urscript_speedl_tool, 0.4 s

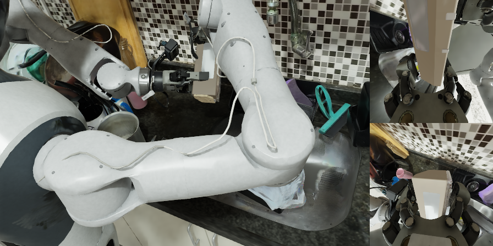R -31 466 802, -20 67 71, 95 32 -3, 97. L -57 526 713, 98 19 0, 15 -82 -55, 62. Camera 731, -15 68 72, 98 21 0

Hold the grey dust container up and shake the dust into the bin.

speedl(in_tool([-0.001, -0.005, -0.021, -0.02, 0.09, 0.00]), a=5) # right
rq_move(43) # right
speedl(in_tool([-0.003, -0.002, -0.004, -0.02, -0.01, 0.07]), a=5) # left
rq_move(209) # left
